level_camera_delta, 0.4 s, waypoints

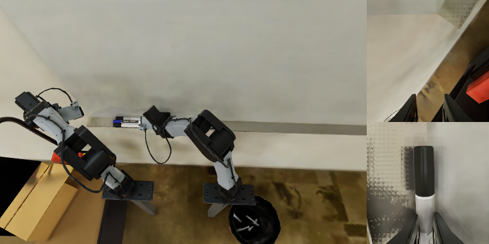R -114 947 510, -14 77 62, 3 -62 78, 16. L -515 807 445, -24 86 46, 39 52 -76, 28. Camera 965, -1 88 47, 100 1 0

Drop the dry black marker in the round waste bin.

R498474501500500500495 L501500500500500500499
